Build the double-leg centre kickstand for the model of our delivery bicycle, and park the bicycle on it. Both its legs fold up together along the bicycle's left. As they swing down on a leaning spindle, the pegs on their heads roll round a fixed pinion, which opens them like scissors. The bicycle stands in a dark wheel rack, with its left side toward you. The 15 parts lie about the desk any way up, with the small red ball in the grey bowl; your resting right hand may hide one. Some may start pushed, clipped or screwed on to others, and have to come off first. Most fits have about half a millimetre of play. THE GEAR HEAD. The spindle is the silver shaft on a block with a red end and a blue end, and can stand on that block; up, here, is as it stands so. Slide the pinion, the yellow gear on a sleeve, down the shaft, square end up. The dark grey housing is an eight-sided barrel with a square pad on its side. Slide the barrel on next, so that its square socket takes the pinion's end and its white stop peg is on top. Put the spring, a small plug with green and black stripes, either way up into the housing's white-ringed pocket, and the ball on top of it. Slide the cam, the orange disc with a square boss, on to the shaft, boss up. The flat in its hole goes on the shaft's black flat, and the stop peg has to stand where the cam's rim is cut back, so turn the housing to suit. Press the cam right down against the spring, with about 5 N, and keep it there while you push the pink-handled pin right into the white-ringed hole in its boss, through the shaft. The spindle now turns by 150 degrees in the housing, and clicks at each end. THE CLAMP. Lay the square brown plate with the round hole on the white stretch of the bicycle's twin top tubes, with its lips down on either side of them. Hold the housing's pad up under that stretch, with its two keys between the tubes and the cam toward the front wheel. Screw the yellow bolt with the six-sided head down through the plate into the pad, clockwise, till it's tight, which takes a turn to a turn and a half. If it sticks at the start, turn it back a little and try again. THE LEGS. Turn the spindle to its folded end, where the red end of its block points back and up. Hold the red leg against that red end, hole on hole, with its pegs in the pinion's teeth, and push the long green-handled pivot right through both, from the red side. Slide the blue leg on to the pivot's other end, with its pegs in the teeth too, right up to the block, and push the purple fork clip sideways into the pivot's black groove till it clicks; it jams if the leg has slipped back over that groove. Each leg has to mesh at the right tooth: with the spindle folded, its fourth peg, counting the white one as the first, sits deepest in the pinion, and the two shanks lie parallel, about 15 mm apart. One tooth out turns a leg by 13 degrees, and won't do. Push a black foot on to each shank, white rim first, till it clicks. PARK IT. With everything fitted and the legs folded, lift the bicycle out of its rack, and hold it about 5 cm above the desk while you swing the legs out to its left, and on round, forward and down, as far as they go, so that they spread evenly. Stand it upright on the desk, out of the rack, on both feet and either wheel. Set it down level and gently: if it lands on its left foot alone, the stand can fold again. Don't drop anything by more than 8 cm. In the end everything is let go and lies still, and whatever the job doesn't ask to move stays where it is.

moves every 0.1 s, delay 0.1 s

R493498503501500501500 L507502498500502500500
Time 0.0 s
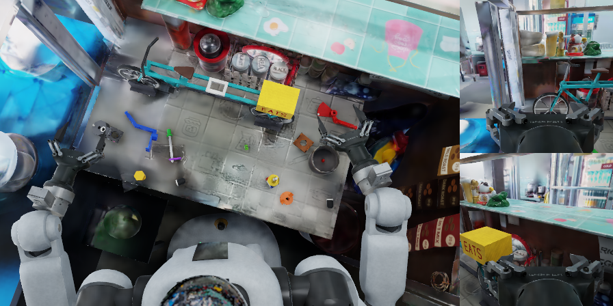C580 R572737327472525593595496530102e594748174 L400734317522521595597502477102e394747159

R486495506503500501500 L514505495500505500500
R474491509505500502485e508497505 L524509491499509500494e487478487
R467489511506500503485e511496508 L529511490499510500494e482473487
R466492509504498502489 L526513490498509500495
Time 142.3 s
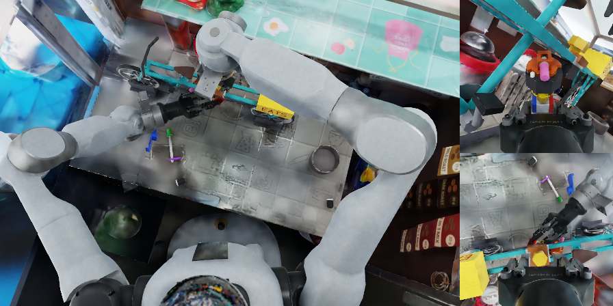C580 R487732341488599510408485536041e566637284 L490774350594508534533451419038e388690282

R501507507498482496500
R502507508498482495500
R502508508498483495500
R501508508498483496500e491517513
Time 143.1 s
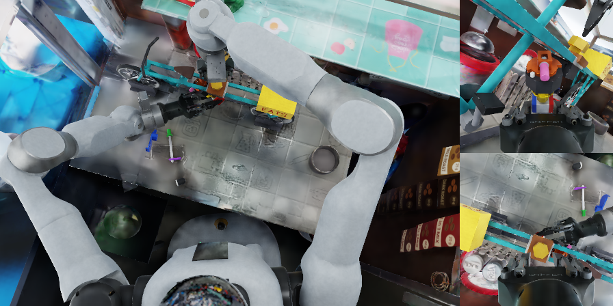C580 R488737347497600501401497489041e559646292 L490774350594508534533451419038e388690282

R499511500
R499510499
R500510499e503509504
R500510498e503510505
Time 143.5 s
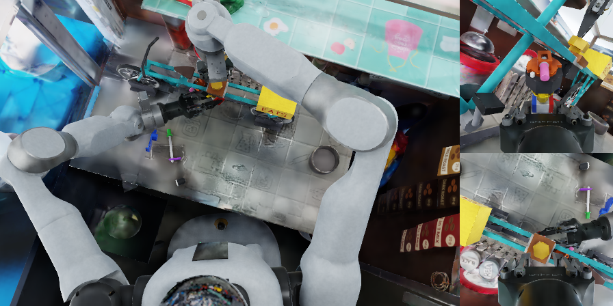C580 R488740348498600500401498485041e558648293 L490774350594508534533451419038e388690282

R500508498
R501504498500500500482
R501502499500500499482
R500501499500500499487
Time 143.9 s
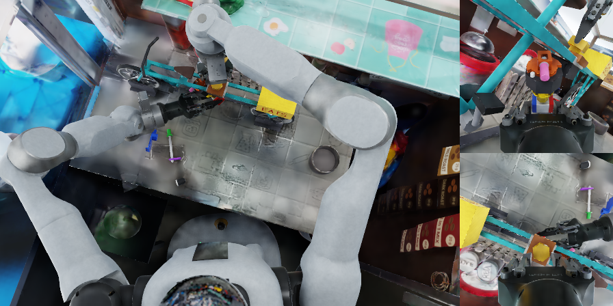C580 R488742348498600500401498485034e558651294 L490774350594508534533451419038e388690282

R500501499500499500493
R500501499500499500493
R500501499500500500493
hold
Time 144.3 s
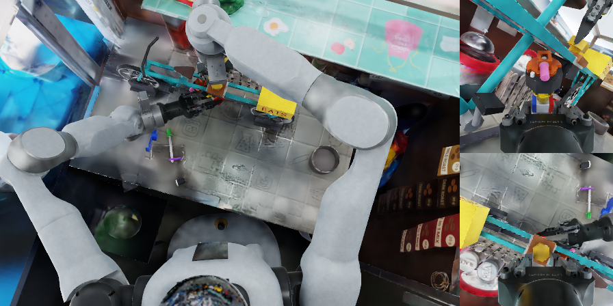C580 R488742348498600500401498485031e558650294 L490774350594508534533451419038e388690282

R500502499
R500502499500519500490
R500501499499538500490
R501501500499544499504
R501501500500545499500
R501501501500545499490
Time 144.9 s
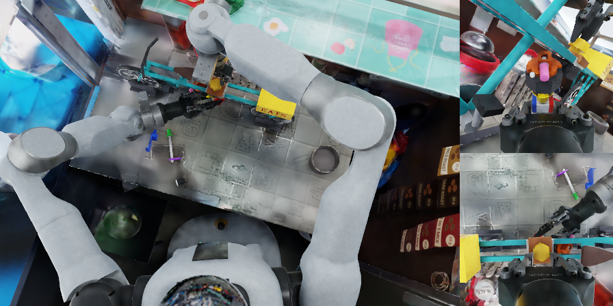C580 R488742348498600501407498537031e557649294 L490774350594508534533451419038e388690282

R501500500500544500490e501501501
R501500500500545500504e502503501
R500501499500545500500
R500501500500544500490
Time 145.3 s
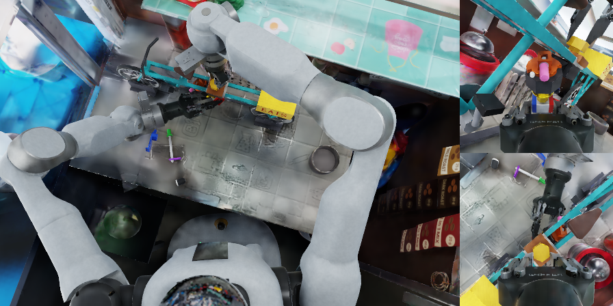C580 R488742348500600502450498587031e556648293 L491774350594508534533451419038e388690282

R500501500500544500490
R500500500499525501514
R505499503501510498514e484482491
R504500503501503498511
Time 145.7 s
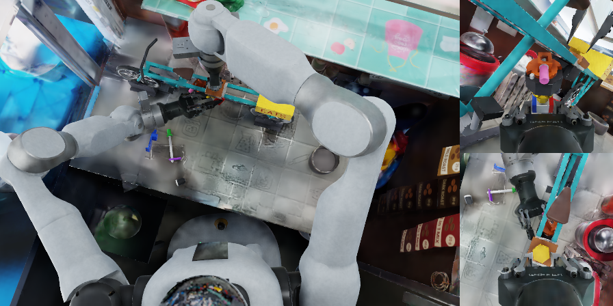C580 R488743348499600501493499600036e552642290 L491773350594508534533451419038e388690282

R502499502
hold
R501499502
hold
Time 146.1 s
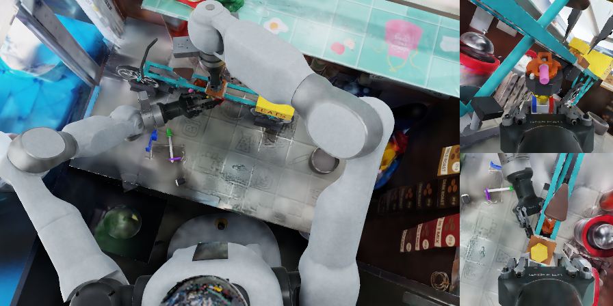C580 R489743348500600501495499600043e550641289 L491773350594508534533451419038e388690282

R500500501500492500500
R500501501500484500500
R500501501501467500500
R500500500501453500500
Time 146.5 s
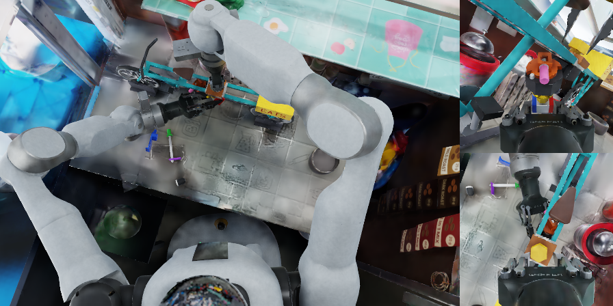C580 R488743349500600502476498597043e550641290 L491773350594508534533451419038e388690282

R501500498500449500500
R500500498499449500500e513515508
R500501498499449500500e516519510
R496502497499449501500
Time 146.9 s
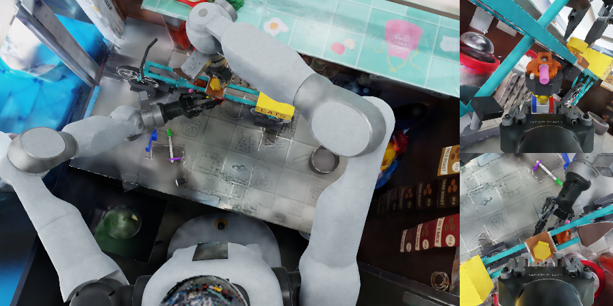C580 R489743349500600502416499555043e552643291 L491773350594508534533451419038e388690282

R498501498499449500500
R498501497499449500500
R498501498499471501480e513517507
R498501498499493501480e511514506
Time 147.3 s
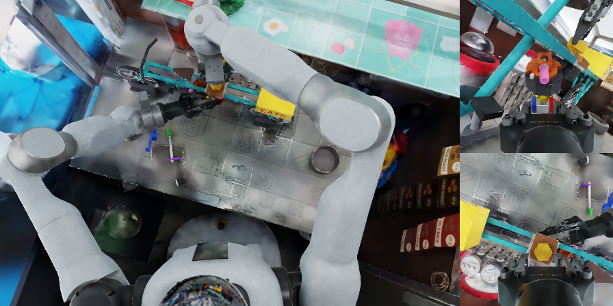C580 R488743348500600501401500488041e555647293 L491773350594508534533451419038e388690282

R498502498499500501486
R499502499500500501490
R499502499500500501490
R499502499500500501490
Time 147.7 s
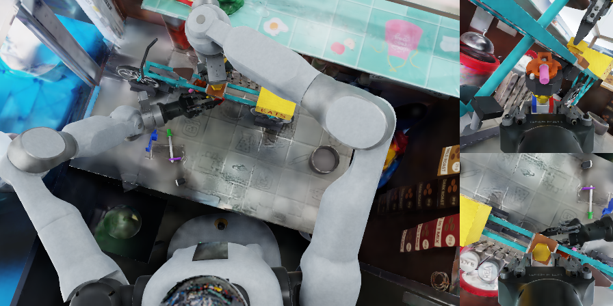C580 R488743348499600501401499485034e558650294 L491773350594508534533451419038e388690282

R499502499
R499502499
R499502499499519500490
R499502499499538500490
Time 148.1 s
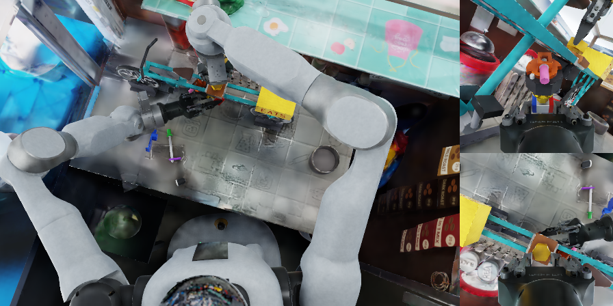C580 R488743348498600501400498491034e558650294 L490774350594508534533451420038e388690282

R500500500500544499490
R501499500500544499490
R501499500500544500490e501501500
R500499501501544500490e502503501
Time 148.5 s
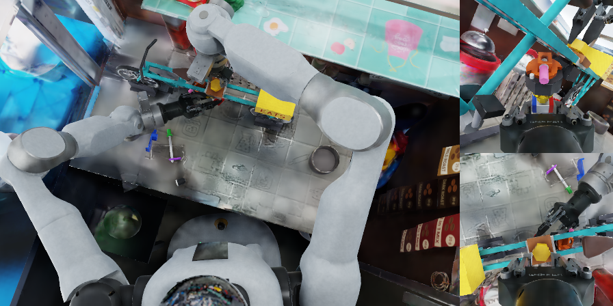C580 R488743348499600501415499552034e556648293 L490774350594509534534451420038e388690282

R500499501500544500490
R499500500500544500490
R499500501500544500490
R500499502501544500490
